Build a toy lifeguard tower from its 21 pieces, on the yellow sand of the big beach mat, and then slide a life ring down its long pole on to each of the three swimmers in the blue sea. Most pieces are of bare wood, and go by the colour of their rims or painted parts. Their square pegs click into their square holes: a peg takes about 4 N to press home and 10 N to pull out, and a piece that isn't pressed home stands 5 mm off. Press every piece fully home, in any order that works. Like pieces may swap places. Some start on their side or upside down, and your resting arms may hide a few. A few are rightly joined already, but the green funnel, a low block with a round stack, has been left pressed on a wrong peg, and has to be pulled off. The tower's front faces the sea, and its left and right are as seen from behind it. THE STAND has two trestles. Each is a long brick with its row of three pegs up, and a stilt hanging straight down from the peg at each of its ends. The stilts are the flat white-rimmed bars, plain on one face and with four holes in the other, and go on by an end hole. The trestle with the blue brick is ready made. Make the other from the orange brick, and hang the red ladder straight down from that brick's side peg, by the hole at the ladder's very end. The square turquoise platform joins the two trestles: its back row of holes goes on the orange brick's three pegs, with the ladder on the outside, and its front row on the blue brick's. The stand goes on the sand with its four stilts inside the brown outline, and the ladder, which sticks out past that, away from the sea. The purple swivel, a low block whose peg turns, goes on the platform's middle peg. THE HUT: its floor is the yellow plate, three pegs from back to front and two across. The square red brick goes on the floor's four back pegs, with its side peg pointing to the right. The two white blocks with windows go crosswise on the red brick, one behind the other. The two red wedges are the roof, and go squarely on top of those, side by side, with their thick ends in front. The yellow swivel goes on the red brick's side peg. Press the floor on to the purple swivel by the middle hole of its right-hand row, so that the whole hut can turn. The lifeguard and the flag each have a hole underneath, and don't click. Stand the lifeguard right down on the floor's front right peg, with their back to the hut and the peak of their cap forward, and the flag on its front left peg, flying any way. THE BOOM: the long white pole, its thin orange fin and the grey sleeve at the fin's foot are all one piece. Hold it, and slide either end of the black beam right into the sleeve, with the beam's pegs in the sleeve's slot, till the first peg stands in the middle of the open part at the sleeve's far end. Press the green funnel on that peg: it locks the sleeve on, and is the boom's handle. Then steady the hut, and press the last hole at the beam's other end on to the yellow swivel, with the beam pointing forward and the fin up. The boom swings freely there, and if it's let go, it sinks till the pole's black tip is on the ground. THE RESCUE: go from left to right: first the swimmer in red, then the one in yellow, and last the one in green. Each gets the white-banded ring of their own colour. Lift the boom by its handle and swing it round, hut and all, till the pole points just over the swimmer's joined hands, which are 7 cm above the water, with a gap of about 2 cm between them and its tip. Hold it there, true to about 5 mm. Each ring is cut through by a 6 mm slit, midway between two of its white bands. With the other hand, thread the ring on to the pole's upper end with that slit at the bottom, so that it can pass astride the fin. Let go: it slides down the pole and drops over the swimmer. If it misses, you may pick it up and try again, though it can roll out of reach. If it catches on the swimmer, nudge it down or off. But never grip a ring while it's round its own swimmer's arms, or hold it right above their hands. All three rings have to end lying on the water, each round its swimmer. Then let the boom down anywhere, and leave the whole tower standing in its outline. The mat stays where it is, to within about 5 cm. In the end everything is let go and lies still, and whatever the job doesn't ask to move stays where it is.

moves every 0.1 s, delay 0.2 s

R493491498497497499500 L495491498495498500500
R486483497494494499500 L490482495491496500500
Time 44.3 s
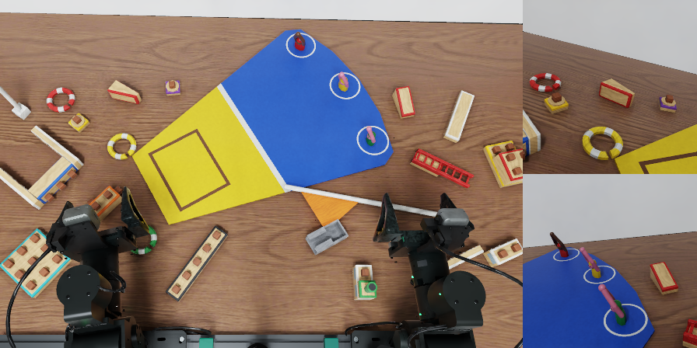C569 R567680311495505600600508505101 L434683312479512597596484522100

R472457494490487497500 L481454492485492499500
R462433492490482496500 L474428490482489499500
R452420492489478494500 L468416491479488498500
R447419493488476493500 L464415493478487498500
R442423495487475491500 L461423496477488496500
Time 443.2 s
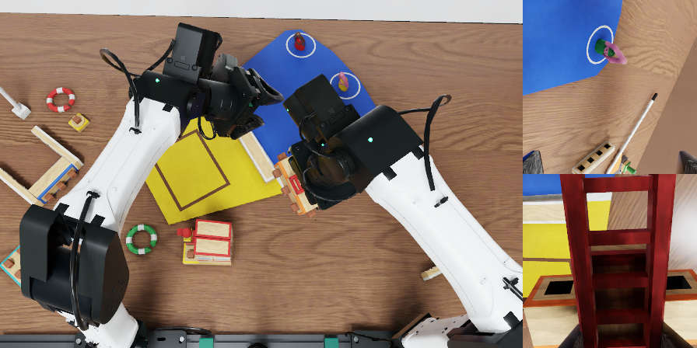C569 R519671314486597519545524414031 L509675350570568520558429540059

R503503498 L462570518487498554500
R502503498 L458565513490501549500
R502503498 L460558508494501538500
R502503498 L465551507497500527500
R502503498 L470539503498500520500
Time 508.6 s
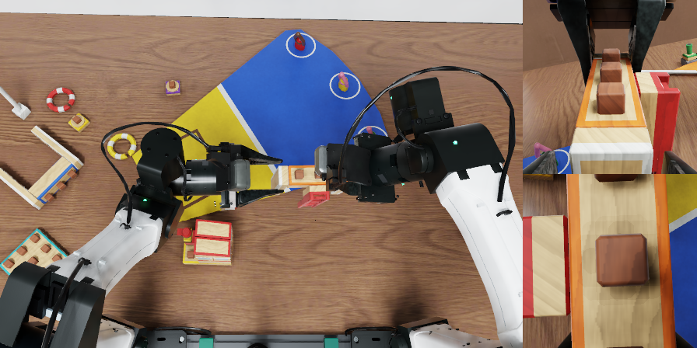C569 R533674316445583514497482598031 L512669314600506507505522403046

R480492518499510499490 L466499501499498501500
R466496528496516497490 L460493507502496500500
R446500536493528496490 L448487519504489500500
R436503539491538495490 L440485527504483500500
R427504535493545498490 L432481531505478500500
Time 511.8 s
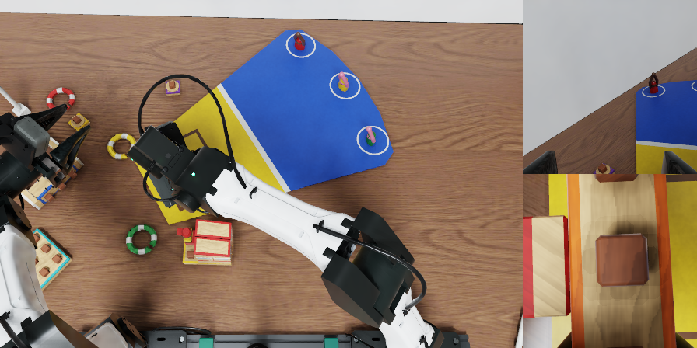C569 R464700326472587541585503552031 L433655333561506579576522439046

R494489506504501502490 L500502501
R494489506504501502490
R494489506504501502490
R494489506504501502490
R495491505503500501490 L500502501
R497495503
R499499501
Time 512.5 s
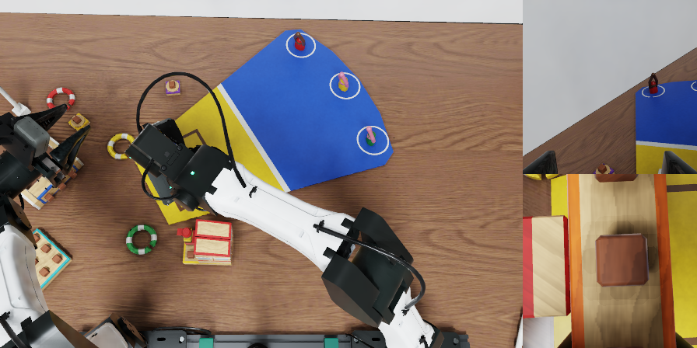C569 R463698327471586543586503551031 L433655333561506579576522439046

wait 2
R499502500
R499504500499500500490
R498505500
R498505500
R498503500
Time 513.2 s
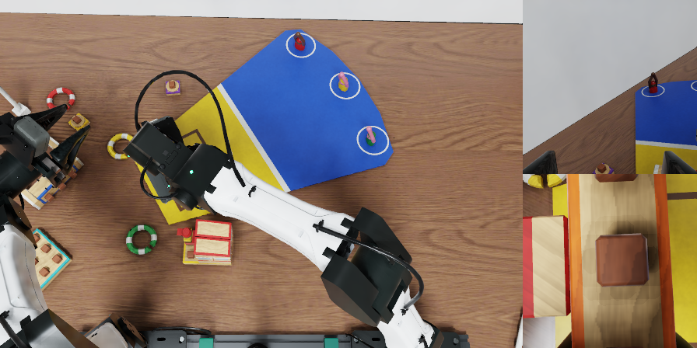C569 R462698328471585544586503551031 L433655334561506579576522439046

R498502500
R499502500
R499502500
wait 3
R499502499499500499490
R499502499
hold
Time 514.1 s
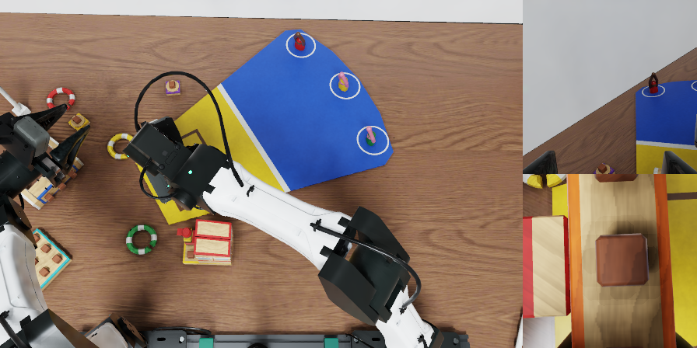C569 R462698328471585544586503551031 L433655334561506579576522439046

hold
R500499498
R501499498
hold
hold
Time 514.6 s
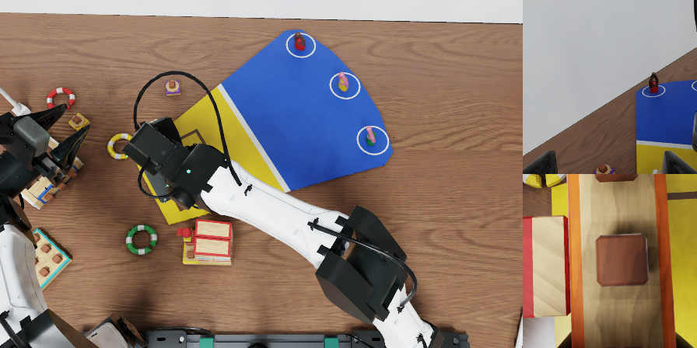C569 R462699329472586543586503551031 L433655334561506579576522439046

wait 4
R500500499
R501502498
R501501498
R501502498
R502502499
R502502499
R502502499
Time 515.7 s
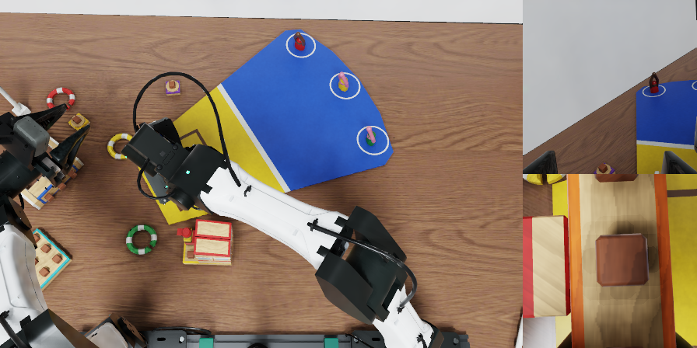C569 R462699328472586543586502551031 L433655334561506579576522439046

R502502499
R502502499
R502502499
R502502499
R502502499
R503502499
R503501499
hold
R500497500
R500497500
